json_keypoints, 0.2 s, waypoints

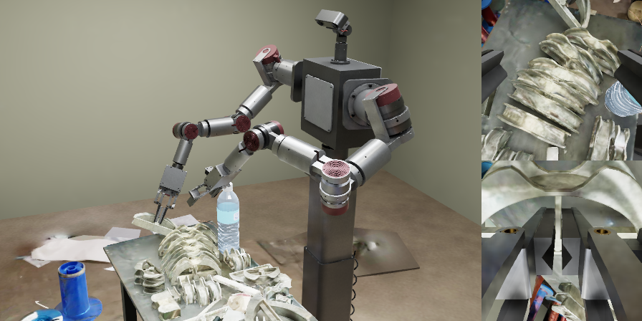R 609 -114 79, 45 28 -85, -87 35 -35, 5. L 518 146 253, 28 -62 -73, -91 -42 0, 81. Camera 938 1679 966, -32 -88 -34, -94 34 0
{"right": {"points": [554.6, -147.5, 180.6, 619.3, -118.5, 83.1, 597.8, -110.0, 74.4]}, "left": {"points": [484.6, 220.0, 341.5, 472.5, 124.8, 253.6, 564.1, 166.9, 253.2]}}

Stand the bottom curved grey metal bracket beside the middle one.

{"right": {"points": [544.6, -154.5, 195.9, 606.3, -114.3, 100.6, 588.3, -112.2, 92.0]}, "left": {"points": [484.6, 220.0, 341.4, 471.7, 124.4, 253.5, 564.7, 167.1, 253.0]}}
